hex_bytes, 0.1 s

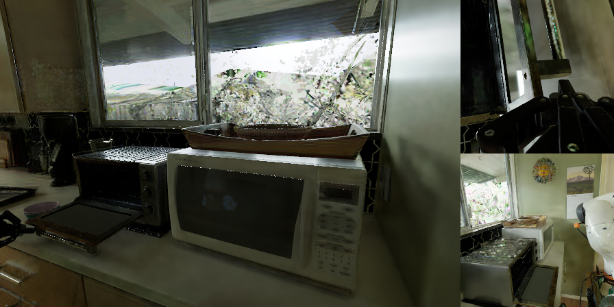R -693 393 703, 79 33 52, -28 94 -18, 0. Camera 428, 0 19 98, 100 2 0

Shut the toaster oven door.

7F57637D3800800800FFF
